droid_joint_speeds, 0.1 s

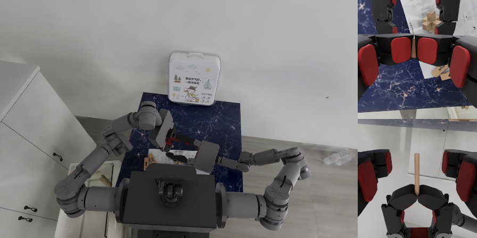R joints -37 51 144 90 -119 -45 162, 395 28 136, 32 94 -13, -95 30 -11, 106. L joints -158 -110 146 -88 -56 117 20, 388 36 183, 8 -18 -98, -93 35 -14, 1. Camera -156 -29 1333, 54 2 -84, 4 -100 1

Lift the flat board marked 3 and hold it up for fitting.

[0.00, 0.00, 0.00, 0.00, 0.00, 0.00, 0.00, 0.00, 0.00, 0.00, 0.00, 0.00, 0.00, 0.00, 0.00, 1.00]
